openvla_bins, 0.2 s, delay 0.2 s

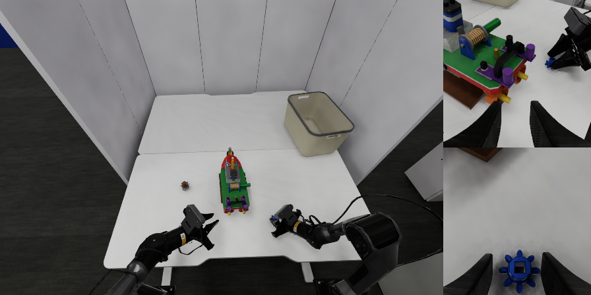R 247 320 902, -42 3 91, 79 -48 38, 43. L -32 266 731, 71 -12 69, 60 61 -52, 26. Camera 929, -3 -65 -76

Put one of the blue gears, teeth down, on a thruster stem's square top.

128 128 129 130 128 128 0 128 128 128 128 128 128 67
